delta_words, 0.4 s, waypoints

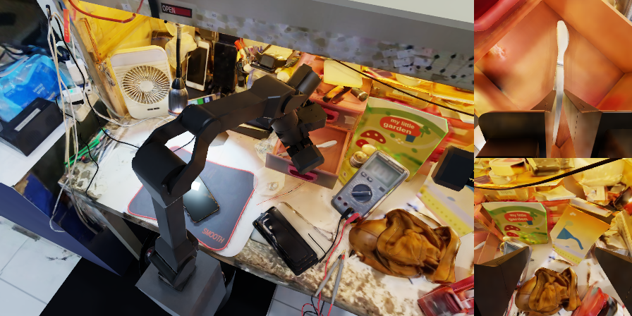R 417 440 274, 37 63 68, 88 -1 -47, 86. L 146 607 459, 40 91 14, 34 -1 -94, 6. Camera 720, -2 81 58, 100 2 0

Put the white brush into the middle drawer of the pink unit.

R right 0 tipaway 0 L left 1 down 1 tipaway 0 open 20
